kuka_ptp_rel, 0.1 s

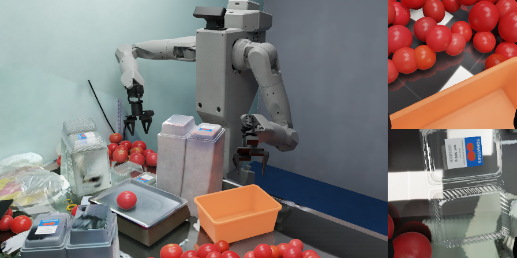R joints -71 -74 95 126 -23 -43 39, 430 -213 237, 18 29 -94, 98 -6 16, 89. L joints -9 19 15 -122 60 54 -59, 501 478 262, 62 46 -64, 60 -80 0, 89. Torso joints -179. Base. Head 0 54. Camera 1648 1142 913, -73 -60 -34, -64 77 0

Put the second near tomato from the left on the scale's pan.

R: PTP_REL {A1 2.77, A2 -1.10, A3 -2.30, A4 0.62, A5 1.59, A6 0.22, A7 0.23}
R: GRIP(90.0)
